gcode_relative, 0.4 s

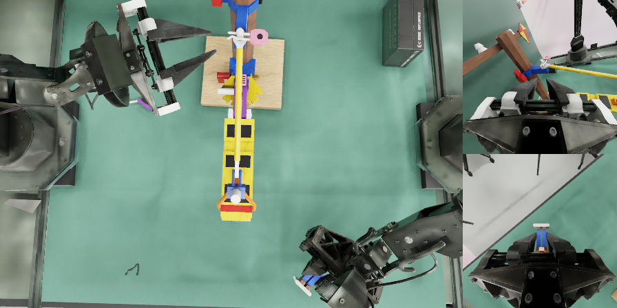R -260 -124 66, -37 48 -80, 68 73 12, 23. L 88 62 307, 36 -93 -12, -88 -29 -39, 21. Camera -154 8 795, 17 3 -98, 1 -100 -3

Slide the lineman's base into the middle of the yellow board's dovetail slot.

T1 G91 G1 X18.0 Y2.6 Z21.7 A-4.2 B-10.7 C6.3 S9.6
T2 G91 G1 X0.0 Y0.0 Z0.0 A0.0 B0.0 C0.0 S21.5
